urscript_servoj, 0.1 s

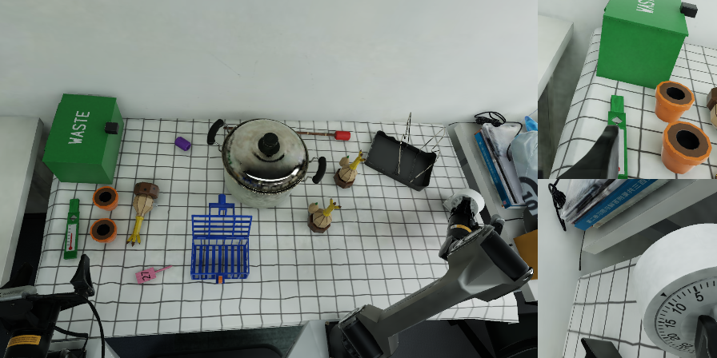R joints -59 123 -53 -22 -42 71, 294 -711 58, 65 -64 -41, -60 -10 -79, 9. L joints 5 -1 1 -12 21 1, 177 292 161, 95 -1 -30, 4 -99 16, 100. Camera -1 12 864, 44 -19 -88, -10 -98 16
servoj([-1.0253, 2.1442, -0.9281, -0.3925, -0.7327, 1.2431]) # right
rq_move(232) # right
servoj([0.0801, -0.0190, 0.0213, -0.2103, 0.3678, 0.0206]) # left
rq_move(0) # left

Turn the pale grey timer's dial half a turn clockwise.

servoj([-1.0378, 2.1441, -0.9258, -0.4233, -0.7257, 1.5930]) # right
rq_move(241) # right
